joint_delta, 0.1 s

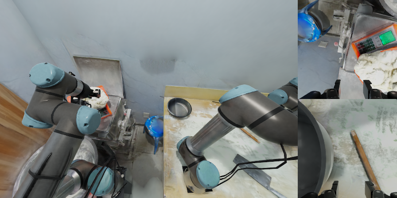R joints 21 -73 89 -113 -93 -76, 334 -823 216, -1 -14 -99, -11 98 -14, 46. L joints 72 -127 112 -104 -82 -17, 372 329 431, 51 -2 -86, -1 100 -3, 40. Camera -73 44 901, 66 -4 -75, -5 -100 1

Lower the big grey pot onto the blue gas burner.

R488561436472488588501
